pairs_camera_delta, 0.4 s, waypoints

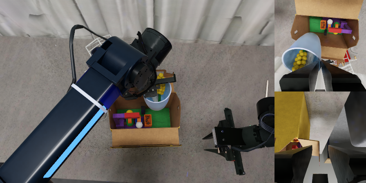R 203 151 618, -69 30 66, 3 92 -38, 29. L 14 -2 576, 14 16 98, -98 13 12, 5. Camera 873, -2 -39 -92

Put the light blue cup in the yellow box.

R: position x=+0 y=+0 z=+0 rotation rx=+0.0 ry=+0.0 rz=-0.1 grip=-1 | L: position x=+20 y=+13 z=+38 rotation rx=+0.9 ry=+1.5 rz=+2.0 grip=-5
